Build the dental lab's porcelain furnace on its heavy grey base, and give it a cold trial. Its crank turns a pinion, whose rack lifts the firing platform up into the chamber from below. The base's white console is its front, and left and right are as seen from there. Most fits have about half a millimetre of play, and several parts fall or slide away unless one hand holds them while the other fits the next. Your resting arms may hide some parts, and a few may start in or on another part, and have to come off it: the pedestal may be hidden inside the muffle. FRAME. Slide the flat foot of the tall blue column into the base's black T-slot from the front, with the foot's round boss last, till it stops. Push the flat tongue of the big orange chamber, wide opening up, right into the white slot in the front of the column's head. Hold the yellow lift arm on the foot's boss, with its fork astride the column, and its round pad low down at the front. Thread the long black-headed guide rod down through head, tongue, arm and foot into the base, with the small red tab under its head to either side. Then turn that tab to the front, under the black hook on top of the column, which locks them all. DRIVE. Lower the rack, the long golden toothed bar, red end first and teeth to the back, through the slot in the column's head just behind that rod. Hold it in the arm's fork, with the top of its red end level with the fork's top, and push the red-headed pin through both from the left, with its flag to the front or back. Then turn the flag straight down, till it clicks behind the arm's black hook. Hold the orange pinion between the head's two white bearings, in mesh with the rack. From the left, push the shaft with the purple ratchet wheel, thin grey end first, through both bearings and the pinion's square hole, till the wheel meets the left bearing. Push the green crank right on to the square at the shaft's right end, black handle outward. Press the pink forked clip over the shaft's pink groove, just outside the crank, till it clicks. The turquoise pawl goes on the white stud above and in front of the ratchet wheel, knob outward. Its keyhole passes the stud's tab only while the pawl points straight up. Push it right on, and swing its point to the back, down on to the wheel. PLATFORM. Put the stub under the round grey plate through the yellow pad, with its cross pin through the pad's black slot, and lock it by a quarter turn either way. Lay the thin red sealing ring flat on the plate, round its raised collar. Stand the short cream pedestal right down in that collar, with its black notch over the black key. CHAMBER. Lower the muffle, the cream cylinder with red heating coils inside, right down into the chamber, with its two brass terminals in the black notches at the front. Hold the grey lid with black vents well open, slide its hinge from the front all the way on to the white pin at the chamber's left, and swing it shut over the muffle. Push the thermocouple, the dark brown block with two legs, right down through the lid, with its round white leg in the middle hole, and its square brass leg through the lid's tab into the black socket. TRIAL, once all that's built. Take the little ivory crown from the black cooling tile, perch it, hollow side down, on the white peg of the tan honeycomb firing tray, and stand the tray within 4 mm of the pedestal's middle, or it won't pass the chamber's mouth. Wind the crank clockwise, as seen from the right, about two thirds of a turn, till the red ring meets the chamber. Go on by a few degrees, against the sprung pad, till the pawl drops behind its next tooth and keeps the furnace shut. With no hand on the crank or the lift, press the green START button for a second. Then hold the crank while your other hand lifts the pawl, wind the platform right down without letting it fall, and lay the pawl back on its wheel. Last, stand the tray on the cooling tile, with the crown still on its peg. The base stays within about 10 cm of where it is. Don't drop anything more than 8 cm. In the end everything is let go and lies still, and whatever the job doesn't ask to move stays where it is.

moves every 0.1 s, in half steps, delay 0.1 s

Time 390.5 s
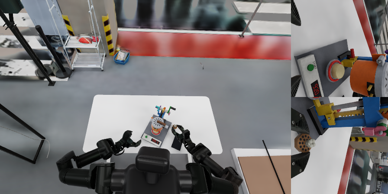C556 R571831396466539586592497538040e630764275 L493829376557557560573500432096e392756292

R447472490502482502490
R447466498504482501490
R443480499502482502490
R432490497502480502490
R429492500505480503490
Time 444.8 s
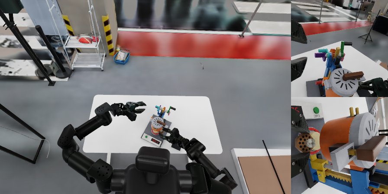C556 R541827383437550559568499573039e623771273 L507770409576552539473580446031e397734321

R547520479495500495490
R545520481497498496490e510484480
R555524479496498499490e512482477
R571532476493500497490
R546520485
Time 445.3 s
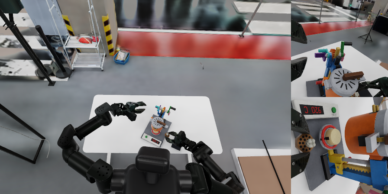C556 R554832377437554556567501574039e628765267 L507770409576552539473580446031e397734321

R546520483500500500490
R552522475503498505490
R563532469501500504490
R547524479
R536520485500502502490
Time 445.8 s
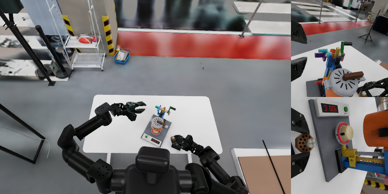C556 R566837371436552556567502575039e630761263 L507770409576552539473580446031e397734321

R533518489502502502490
R532522488502504502490
R525514491e489510484
R519512492
R516508497502502502490
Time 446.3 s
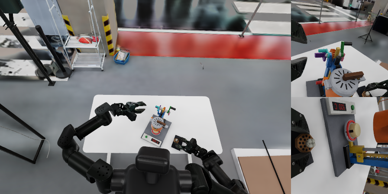C556 R573841368436550558567502574039e629762260 L507770409576552539473580446031e397734321

R514508497
R513510495
R513506495500502502490
R513506495
R509506496
